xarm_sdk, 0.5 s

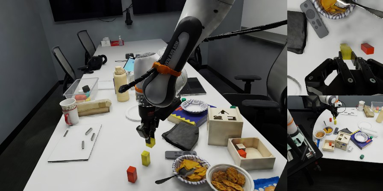R 555 104 137, 2 2 -100, -18 98 1, 29. Camera 86 540 625, 68 -61 -42, -70 -71 -8
arm.set_servo_cartesian([555.3, 104.4, 136.9, 179.2, 1.1, -169.5])
arm.set_gripper_position(283)

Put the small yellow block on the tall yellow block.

arm.set_servo_cartesian([577.2, 118.3, 112.2, 180.0, -0.1, -169.0])
arm.set_gripper_position(5)
